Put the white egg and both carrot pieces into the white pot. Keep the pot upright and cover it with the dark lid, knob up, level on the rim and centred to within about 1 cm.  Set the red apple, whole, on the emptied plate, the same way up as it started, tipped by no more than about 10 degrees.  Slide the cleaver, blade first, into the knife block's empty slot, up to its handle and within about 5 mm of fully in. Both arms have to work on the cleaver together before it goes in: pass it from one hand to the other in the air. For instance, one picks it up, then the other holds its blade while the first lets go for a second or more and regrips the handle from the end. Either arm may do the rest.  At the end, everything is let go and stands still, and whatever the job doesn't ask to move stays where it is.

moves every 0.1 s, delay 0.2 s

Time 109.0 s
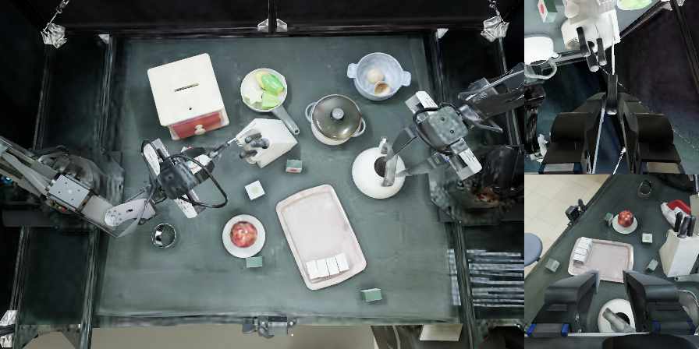C576 R554661295439571464549498413025 L475678309570532564445466577010

L501502499
L501502499
L501501499
hold
hold
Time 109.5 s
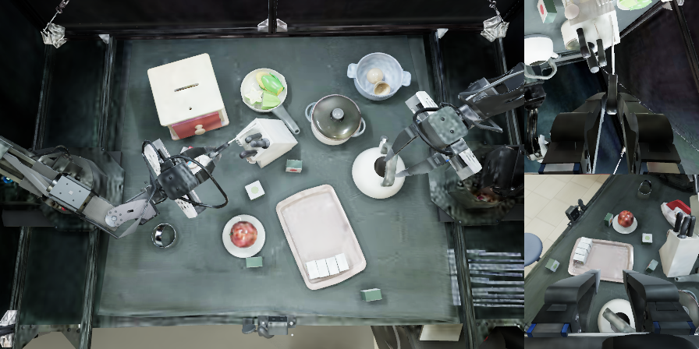C576 R554661295439571464549498413025 L475679309570532564445466577010

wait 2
L500496499
L500492499
L501492499
L501492499
L501493499
L501493499
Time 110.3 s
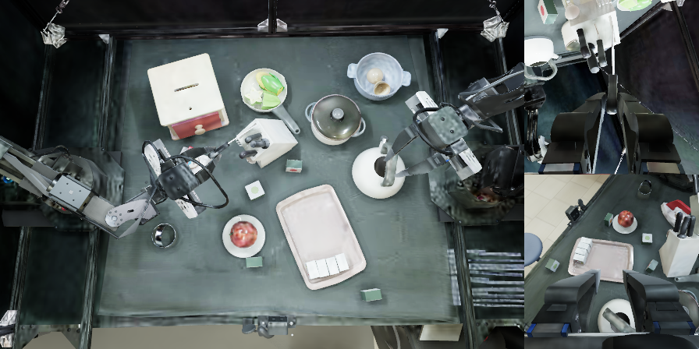C576 R554661295439571464549498413025 L475679309570533564445466577010

L501492499
L501492499
L501494499
L501497499
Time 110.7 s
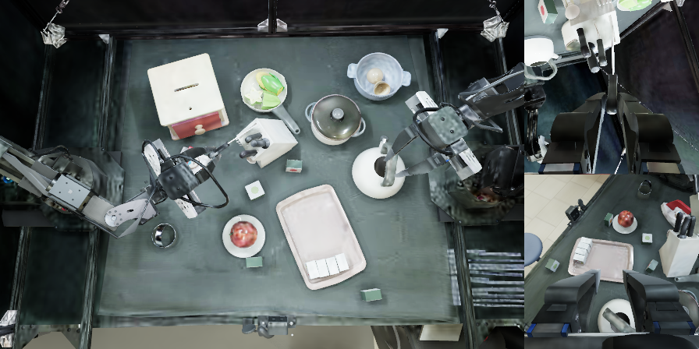C576 R554661295439571464549498413025 L475678309570533564445466577010

hold
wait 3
L498497503495501496492
L495494507490501493492
L492496512488500492492
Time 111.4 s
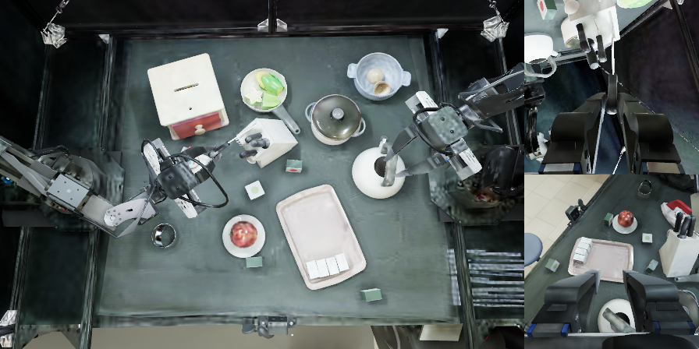C576 R554661295439571464549498413025 L475677309570532564445467577010

L492500514489499493492
L492503512491499495492
L494504508494500497492
L495504508495500498492
